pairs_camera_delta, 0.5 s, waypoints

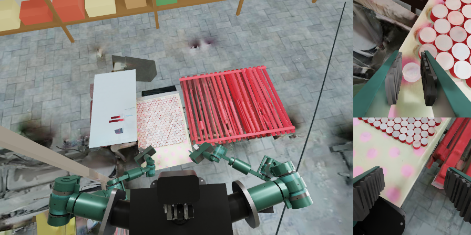R 123 222 1477, -33 -6 94, 76 -61 23, 66. L -262 256 1590, -33 -8 94, 77 -60 22, 20. Camera 1576, -2 -41 -91

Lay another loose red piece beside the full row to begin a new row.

R: position x=+2 y=-1 z=+2 rotation rx=+0.1 ry=+0.2 rz=+0.1 grip=+2 | L: position x=+9 y=+10 z=-2 rotation rx=+0.0 ry=+0.0 rz=+0.0 grip=+15
